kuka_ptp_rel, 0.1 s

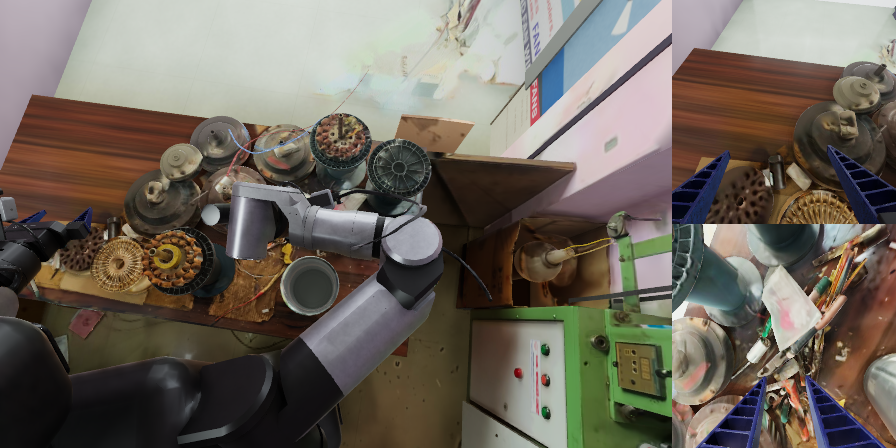R joints -53 -72 57 -127 -51 93 64, 340 -305 142, 25 -35 -90, -97 -12 -22, 41. L joints -7 8 6 -137 14 82 91, 437 217 206, 79 -12 -60, -14 -99 2, 103. Camera 98 -331 949, 25 -5 -97, -20 -98 0

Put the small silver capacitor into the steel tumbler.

R: PTP_REL {A1 -2.25, A2 5.84, A3 -0.21, A4 10.41, A5 -0.15, A6 1.03, A7 2.27}
R: GRIP(44.1)
